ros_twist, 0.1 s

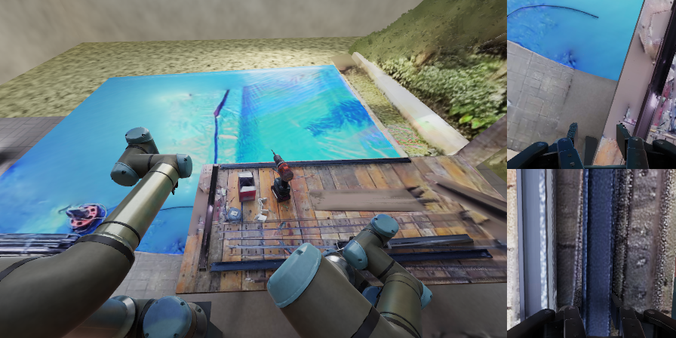R 211 -373 19, 0 -1 -100, -100 -1 0, 34. L 450 424 220, 0 1 -100, 30 -95 -1, 48. Camera -97 56 928, 69 -2 -72, -3 -100 -1

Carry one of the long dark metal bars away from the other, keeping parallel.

right_twist: {linear: {x: 0.000, y: 0.000, z: 0.000}, angular: {x: 0.05, y: -0.02, z: -0.05}}
right_gripper: {position: 0.047}
left_twist: {linear: {x: 0.000, y: 0.000, z: 0.000}, angular: {x: 0.00, y: 0.00, z: 0.00}}
left_gripper: {position: 0.048}
